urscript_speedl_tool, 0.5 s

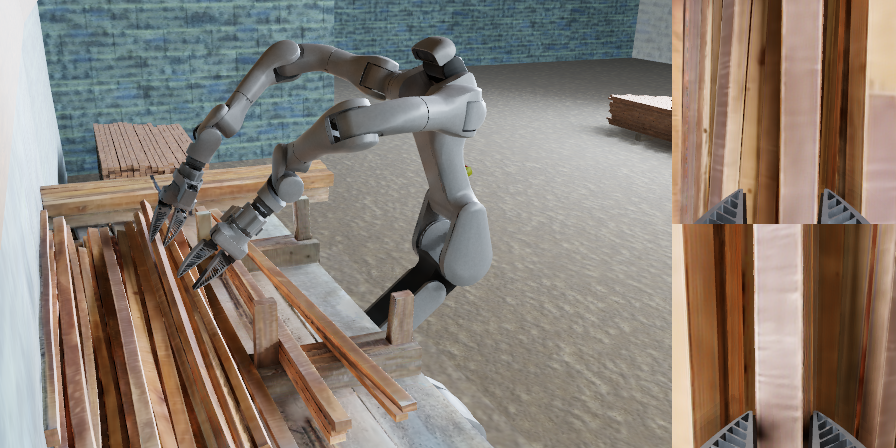R -516 755 1937, -46 88 -13, -82 -47 -32, 32. L -362 731 1613, -71 67 -21, 61 74 28, 45. Base. Camera 908, 0 34 94, 100 0 0

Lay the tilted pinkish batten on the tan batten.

speedl(in_tool([0.000, 0.019, -0.052, 0.00, -0.06, -0.02]), a=5) # right
rq_move(209) # right
speedl(in_tool([0.000, 0.000, 0.000, 0.00, 0.00, 0.00]), a=5) # left
rq_move(156) # left
set_base([0.000, 0.000, 0.000])
